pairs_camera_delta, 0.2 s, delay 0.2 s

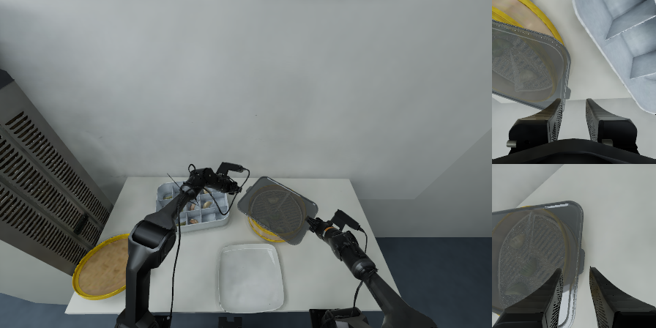R 272 235 821, -1 6 100, 81 59 -3, 27. L -51 108 924, 44 30 85, -85 -16 50, 28. Camera 897, 3 -68 -73

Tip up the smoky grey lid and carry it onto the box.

R: position x=-1 y=-3 z=+18 rotation rx=-2.9 ry=+1.7 rz=+3.1 grip=-1 | L: position x=+35 y=-17 z=+28 rotation rx=+0.5 ry=+4.8 rz=+0.0 grip=-1
